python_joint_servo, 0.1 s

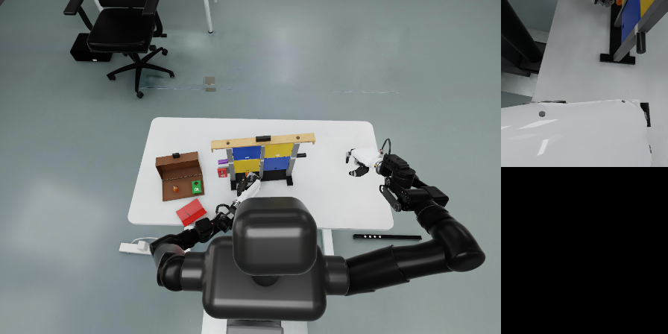R joints 160 -61 -88 102 -47 8 4, 400 -324 278, -3 50 -87, 98 18 7, 36, tips -54 109 197, -55 181 186, -64 128 153, -84 130 144, -104 131 134. L joints -21 11 -29 -86 -126 -17 8, 449 64 80, 83 21 -52, 24 -97 -1, 30, tips 39 125 192, 44 183 195, 56 130 159, 76 134 150, 96 137 141. Camera -93 30 1190, 47 2 -88, 3 -100 -1
right.servo_j([2.795, -1.073, -1.544, 1.788, -0.815, 0.131, 0.072])
right.gripper.move(0.036)
right.move_thumb(-0.054, 0.109, 0.197)
right.move_index(-0.055, 0.181, 0.186)
right.move_middle(-0.064, 0.128, 0.153)
right.move_ring(-0.084, 0.130, 0.144)
right.move_little(-0.104, 0.131, 0.134)
left.servo_j([-0.362, 0.189, -0.509, -1.504, -2.199, -0.301, 0.132])
left.gripper.move(0.030)
left.move_thumb(0.039, 0.125, 0.192)
left.move_index(0.044, 0.183, 0.195)
left.move_middle(0.056, 0.130, 0.159)
left.move_ring(0.076, 0.134, 0.150)
left.move_little(0.096, 0.137, 0.141)

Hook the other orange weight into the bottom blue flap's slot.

right.gripper.move(0.042)
right.move_thumb(-0.054, 0.110, 0.197)
left.servo_j([-0.346, 0.202, -0.499, -1.557, -2.186, -0.331, 0.109])
left.gripper.move(0.037)
